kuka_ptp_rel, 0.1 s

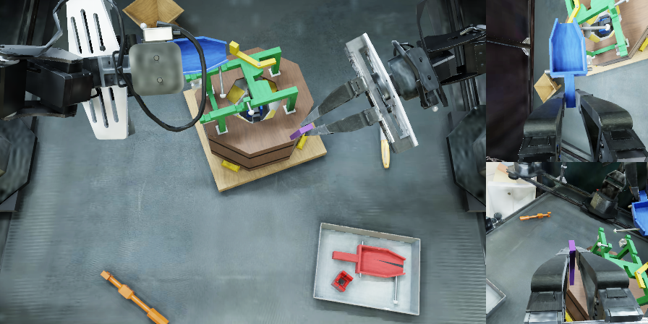R joints -17 -24 56 108 37 -139, -24 -93 220, -35 90 -28, 87 42 27, 6. L joints -15 -13 20 42 72 -24, 51 119 256, 56 -38 -73, -81 -11 -57, 11. Camera -247 -8 722, 33 1 -94, 0 -100 0

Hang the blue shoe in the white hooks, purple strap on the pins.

R: PTP_REL {A1 -0.11, A2 0.19, A3 0.11, A4 0.29, A5 0.49, A6 -0.45}
R: GRIP(0.0)
L: PTP_REL {A1 -0.14, A2 0.92, A3 0.19, A4 0.86, A5 0.35, A6 -0.69}
L: GRIP(0.0)
